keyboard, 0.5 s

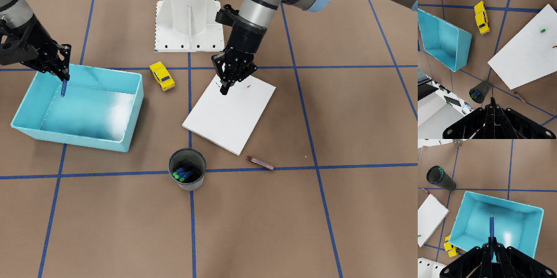R -366 615 457, 18 98 -11, -97 17 -15, 9. L 67 581 403, -29 83 -47, 88 42 21, 0. Camera 802, 4 91 41, 100 -5 0

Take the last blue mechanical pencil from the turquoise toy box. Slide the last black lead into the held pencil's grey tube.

R> d73 r55 w6 k7 q8 l17 x9 L> a71 r56 s11 k12 e11 j3 x1
